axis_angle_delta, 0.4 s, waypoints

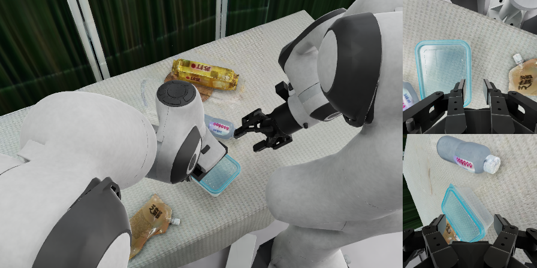R 292 -271 111, 28 66 -70, -40 -58 -71, 70. L 279 -101 119, 2 -9 -100, -32 94 -9, 27. Camera -141 101 981, 49 -26 -83, -48 -88 0

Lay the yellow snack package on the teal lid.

right position: 15.5 -1.3 2.8; rotation: -0.13 0.72 -0.68 30.6; gripper: 7.8
left position: 0.0 0.0 0.0; rotation: -0.49 -0.29 0.82 0.1; gripper: 2.7
